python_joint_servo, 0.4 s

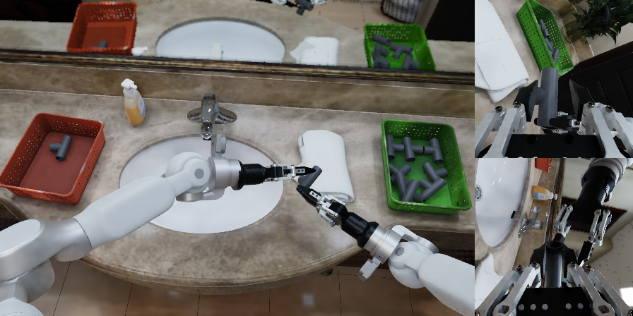R joints 1 38 -82 75 -37 5 54, 557 -129 138, 57 82 0, -15 10 98, 23. L joints 4 -62 47 -71 -108 25 14, 597 -139 162, 30 -91 -28, -40 -38 83, 43. Camera 63 -14 1001, 55 5 -83, 8 -100 0
right.servo_j([0.010, 0.664, -1.423, 1.304, -0.644, 0.091, 0.944])
right.gripper.move(0.023)
left.servo_j([0.065, -1.076, 0.822, -1.234, -1.889, 0.436, 0.251])
left.gripper.move(0.043)

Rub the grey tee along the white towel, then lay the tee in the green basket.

right.servo_j([-0.042, 0.609, -1.360, 1.365, -0.286, 0.229, 0.870])
right.gripper.move(0.016)
left.servo_j([0.036, -1.008, 0.869, -1.295, -1.902, 0.415, 0.244])
